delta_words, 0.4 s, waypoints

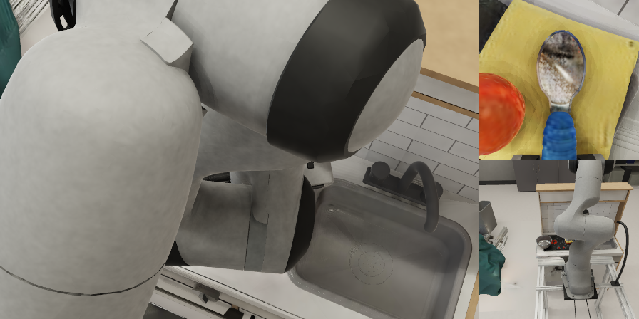R 27 869 335, -3 99 17, 99 0 16, 22. Camera 886, 0 91 40, 100 0 0

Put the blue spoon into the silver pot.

R left 48 up 86 near 3 tipnear 5 ccw 4 tipright 3 close 4
